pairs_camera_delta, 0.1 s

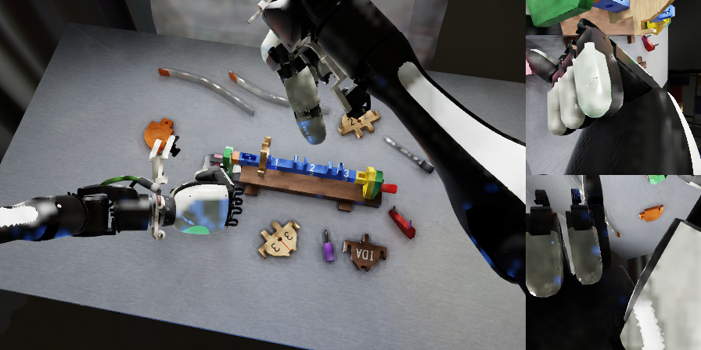R 69 -87 606, -10 82 56, 7 57 -82, 90, tips 35 133 69, 38 18 82, 24 77 -1, 40 74 -13, 55 71 -26. L -98 26 794, 8 -7 99, 99 14 -7, 14, tips 21 -91 81, 23 -53 85, 15 -74 14, 32 -73 3, 49 -72 -7. Camera 750, 0 -40 -92

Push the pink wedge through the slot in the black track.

R: position x=+0 y=+0 z=+0 rotation rx=+0.0 ry=+0.0 rz=-0.1 grip=+4 thumb thumb_x=+0 thumb_y=-1 thumb_z=+0 index index_x=+0 index_y=+0 index_z=+0 ring ring_x=+0 ring_y=+0 ring_z=+0 | L: position x=+1 y=-5 z=-1 rotation rx=+0.7 ry=+0.2 rz=-0.4 grip=-14 thumb thumb_x=+0 thumb_y=+0 thumb_z=+0 ring ring_x=+0 ring_y=+0 ring_z=+0
